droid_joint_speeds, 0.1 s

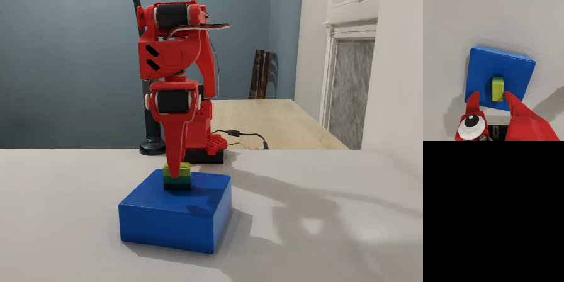R joints -1 9 -5 84 3, 227 -1 85, 4 1 -100, -100 -1 -4, 33. Camera 574 54 215, -95 -5 -30, -5 100 -1

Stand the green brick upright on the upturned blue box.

[0.00, -1.24, 0.48, 0.24, -0.01, 0.65]
